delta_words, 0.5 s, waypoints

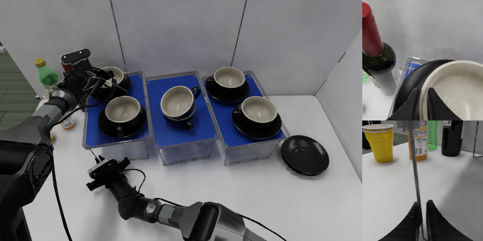R -276 695 369, -64 17 75, 76 0 65, 6. L -297 531 587, -22 64 74, 93 -9 35, 8. Camera 732, 0 79 61, 100 0 0

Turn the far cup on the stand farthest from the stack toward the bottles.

R close 6 L left 5 up 1 away 22 cw 26 tipleft 1 close 8
